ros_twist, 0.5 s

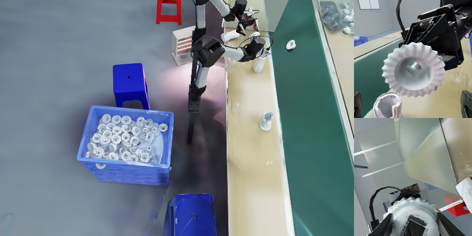R 363 64 236, 31 92 -24, -32 -14 -94, 39. L 333 133 234, 41 -91 0, -91 -41 1, 92. Camera -53 -1111 1389, -3 46 -89, 100 7 0

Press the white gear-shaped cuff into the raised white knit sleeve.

right_twist: {linear: {x: 0.000, y: 0.001, z: -0.001}, angular: {x: 0.00, y: 0.01, z: 0.00}}
right_gripper: {position: 0.000}
left_twist: {linear: {x: 0.016, y: -0.048, z: 0.008}, angular: {x: -0.01, y: 0.01, z: 0.00}}
left_gripper: {position: 0.092}
